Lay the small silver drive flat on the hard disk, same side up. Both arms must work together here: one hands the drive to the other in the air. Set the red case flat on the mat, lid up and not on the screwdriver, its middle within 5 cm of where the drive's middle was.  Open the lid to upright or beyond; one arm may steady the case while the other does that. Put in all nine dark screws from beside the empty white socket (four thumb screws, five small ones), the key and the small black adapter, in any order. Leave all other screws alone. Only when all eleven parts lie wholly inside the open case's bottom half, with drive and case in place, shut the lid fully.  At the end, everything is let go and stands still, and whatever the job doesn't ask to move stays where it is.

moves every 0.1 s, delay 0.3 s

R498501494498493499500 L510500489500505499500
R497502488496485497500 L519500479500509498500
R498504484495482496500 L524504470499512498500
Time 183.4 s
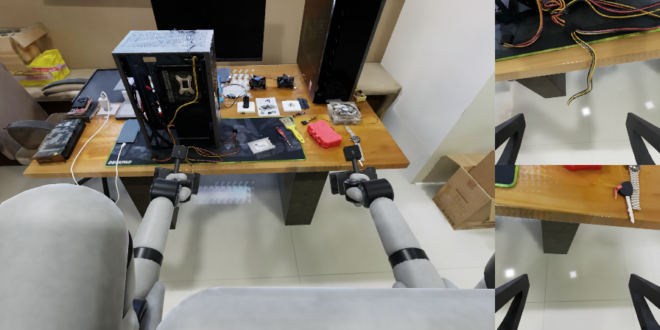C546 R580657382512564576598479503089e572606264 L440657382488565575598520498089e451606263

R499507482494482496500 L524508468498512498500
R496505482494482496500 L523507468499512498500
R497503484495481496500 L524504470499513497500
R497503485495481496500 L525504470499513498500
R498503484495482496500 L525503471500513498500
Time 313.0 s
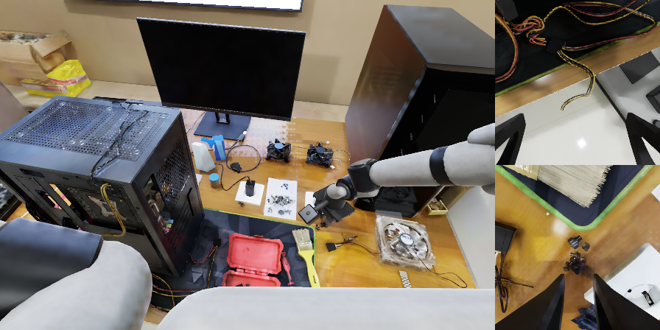C546 R564666347502600499452501588025e587547295 L418649279529586541581500442089e412525259

R498505501
R498502501501500500495
R498499502501500500495
R498499502501500500492
R499499502501500501492
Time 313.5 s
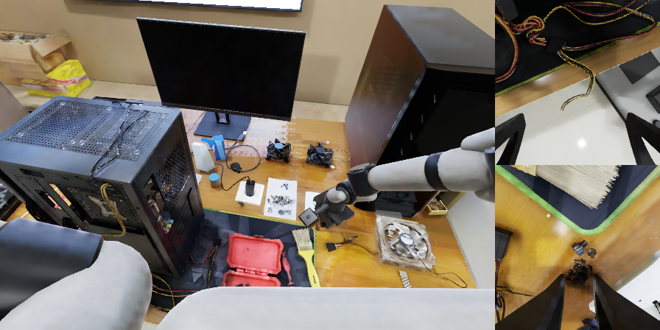C546 R564669347502600499452502588023e586550295 L418649279529586541581500442089e412525259

R500499501501500500492
R501499502501500500493
R501499501500500500495
R500499501500500500495
R500499501500500500506
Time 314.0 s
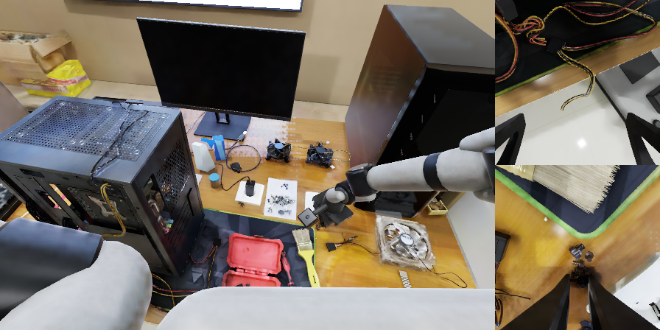C546 R563669347501600499451501587015e586550295 L418649279529586541581500442089e412525259

hold
hold
hold
R500486500
R500473500
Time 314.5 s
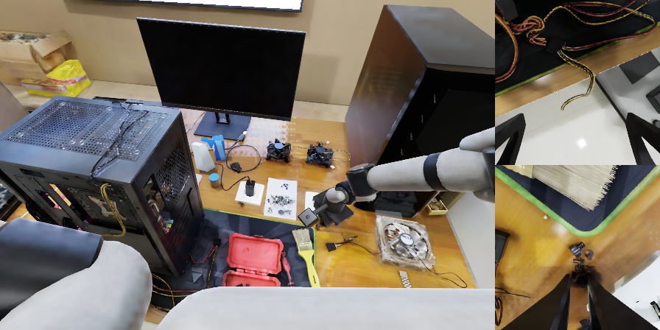C546 R563669347501600499452501587015e586548295 L418649279529586541581500442089e412525259

R486464489500502500500
R478463477500505499500
R468467467499504500500
R468469469499504500500
R475475476500504499500
R479481480501504499500
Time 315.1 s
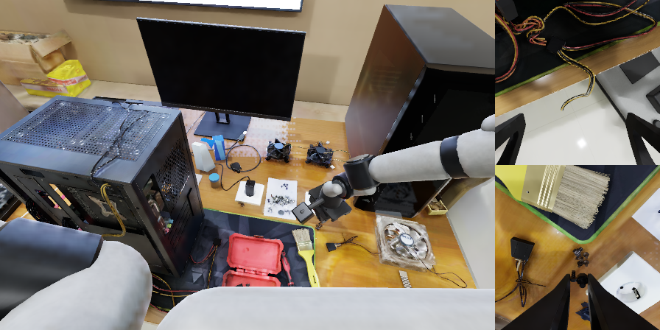C546 R555656341500600500454500589015e589539294 L418649279529586541581500442089e412525259

R477490478
R474496474499502500500
R473501475499502501500
R472505474500502501500
R473510473499502500500
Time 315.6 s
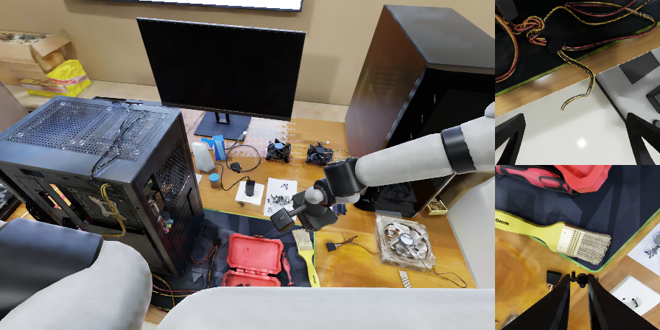C546 R540646328501600500459500591015e588534294 L418649279529586541581500442089e412525259

R472511471498502500500
R472511472
R472511473499502501500
R471511473
R471511473499502501500
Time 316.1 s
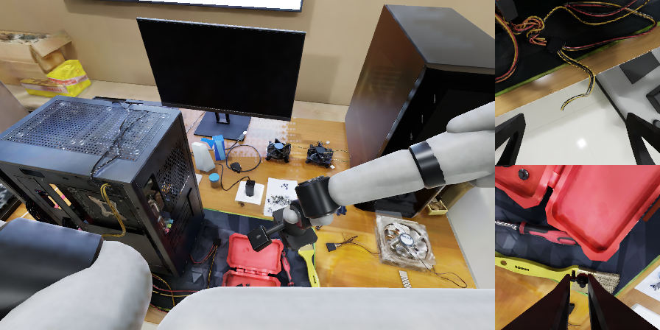C546 R527650318502600500463500593015e583541297 L418649279529586541581500442089e412525259

R470510473
R471509473499502501500
R482506482
R486506485
R487506488500502499500
